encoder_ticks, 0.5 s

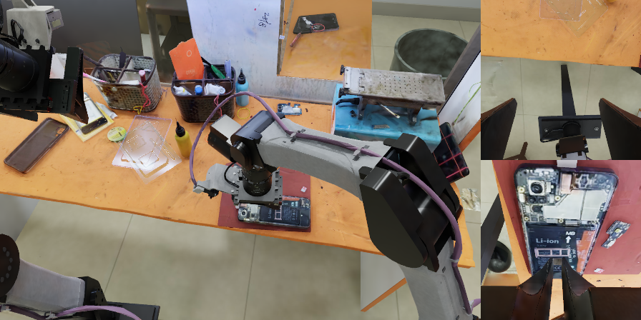R joints 52 125 100 -65 1 -38, 260 -17 39, 2 0 -100, 100 0 2, 8. L joints 10 85 111 -88 6 10, 271 348 306, 47 -2 -88, -3 -100 1, 87. Camera -76 -2 712, 55 8 -83, 8 -100 -4
2639,3468,3186,1311,2056,1615,8,2165,3017,3308,1045,2120,2163,87

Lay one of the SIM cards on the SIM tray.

2639,3472,3171,1316,2055,1625,4,2165,3017,3308,1045,2120,2163,87
